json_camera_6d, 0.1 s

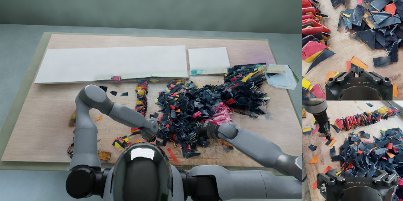R 229 200 1098, -53 13 84, 45 -79 41, 101. L -16 283 1208, -2 45 89, 93 34 -15, 8. Camera 1230, 2 -46 -89
{"right": {"position": [0.229, 0.200, 1.098], "rotation": [-0.720, -0.594, -0.360, 0.452, -0.794, 0.407], "gripper": 0.101}, "left": {"position": [-0.016, 0.283, 1.208], "rotation": [0.374, -0.826, 0.421, 0.927, 0.342, -0.153], "gripper": 0.008}}

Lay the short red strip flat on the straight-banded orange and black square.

{"right": {"position": [0.229, 0.200, 1.098], "rotation": [-0.718, -0.595, -0.360, 0.453, -0.793, 0.407], "gripper": 0.101}, "left": {"position": [-0.035, 0.282, 1.207], "rotation": [0.395, -0.814, 0.425, 0.918, 0.360, -0.165], "gripper": 0.024}}
